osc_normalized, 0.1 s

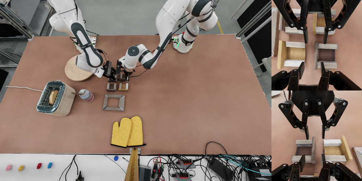R 383 -137 73, 2 71 -71, 100 -3 0, 45. L 391 -66 81, 0 -22 -98, -100 1 0, 44. Camera 828 28 931, -35 -1 -94, 0 100 -1

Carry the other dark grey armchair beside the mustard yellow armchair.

[0.000, 0.001, 0.002, 0.000, 0.000, 0.000, 0.01, -0.002, 0.000, 0.003, 0.000, 0.000, 0.000, 0.01]
